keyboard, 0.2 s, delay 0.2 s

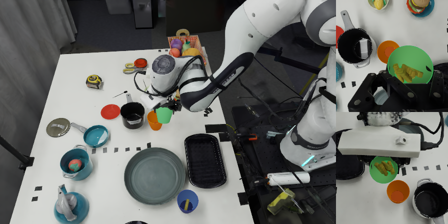R -13 810 642, -1 97 25, 100 3 -8, 73. Camera 974, 0 78 62, 100 0 0

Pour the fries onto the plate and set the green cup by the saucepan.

> a5 f4 s27 k3 x40
